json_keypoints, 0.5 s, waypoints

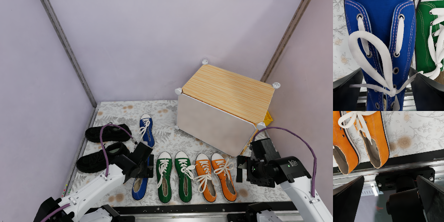R 130 -282 170, 33 -3 -94, -18 -98 -4, 86. L 204 178 95, 45 -7 -89, -6 -100 5, 72. Camera -110 64 894, 66 -1 -75, -2 -100 0
{"right": {"points": [90.4, -278.7, 283.0, 139.5, -229.7, 171.6, 120.0, -333.6, 167.6]}, "left": {"points": [149.2, 186.2, 201.1, 201.0, 131.7, 96.8, 206.6, 223.7, 92.4]}}

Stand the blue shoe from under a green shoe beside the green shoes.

{"right": {"points": [90.5, -278.6, 282.9, 139.5, -229.2, 171.5, 119.9, -334.1, 167.5]}, "left": {"points": [156.0, 186.0, 159.7, 216.4, 160.6, 55.9, 216.5, 212.3, 56.2]}}
